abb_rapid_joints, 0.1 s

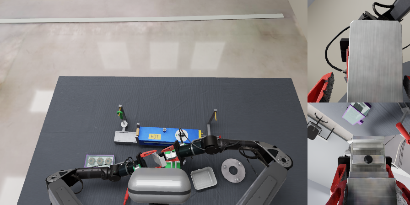R joints 33 130 -44 6 -31 127, 307 -36 267, -7 86 -50, -80 -35 -49, 44. L joints 2 133 -49 26 -26 52, 290 7 272, 19 -91 36, -79 -36 -49, 67. Camera 62 -3 1261, 48 2 -88, -1 -100 -2
T_ROB_R: MoveAbsJ [32.8,129.8,-44.2,6.2,-31.1,127.1], vmax, fine, tool0;
T_ROB_R: g_MoveTo 44.0;
T_ROB_L: MoveAbsJ [2.4,133.4,-48.7,25.6,-26.4,52.4], vmax, fine, tool0;
T_ROB_L: g_MoveTo 66.9;

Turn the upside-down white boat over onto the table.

T_ROB_R: MoveAbsJ [32.7,129.5,-43.8,5.7,-30.6,127.2], vmax, fine, tool0;
T_ROB_R: g_MoveTo 34.9;
T_ROB_L: MoveAbsJ [2.8,131.8,-48.5,28.2,-26.5,50.0], vmax, fine, tool0;
T_ROB_L: g_MoveTo 67.7;
